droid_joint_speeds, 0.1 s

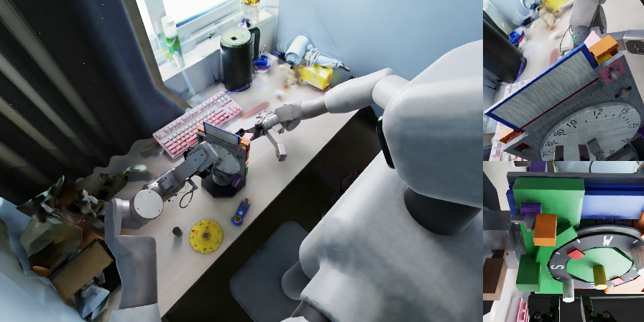R joints 60 38 -107 -58 -47 -35 -58, 468 -47 105, 21 98 2, 0 -2 100, 21. L joints -33 55 41 -107 -21 2 -48, 427 56 209, 23 -87 -44, -89 0 -46, 13. Camera 91 256 798, 37 -36 -85, -69 -72 0

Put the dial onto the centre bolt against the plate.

[0.00, 0.00, 0.00, 0.00, 0.00, 0.00, 0.00, 0.70, -0.83, 0.65, 0.93, -0.23, -0.74, 0.35, 0.08, 0.81]
